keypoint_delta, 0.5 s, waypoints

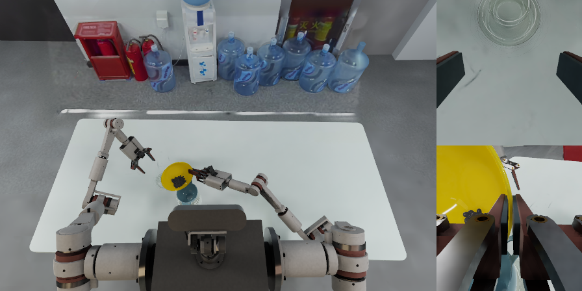R -126 1068 524, -83 34 44, 55 37 75, 3. L -371 1209 621, 40 88 -24, -50 0 -87, 78. Camera 1305, 0 85 53, 100 1 0

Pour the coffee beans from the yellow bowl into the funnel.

R508513486498465513492460508 L490481509578423456526484476
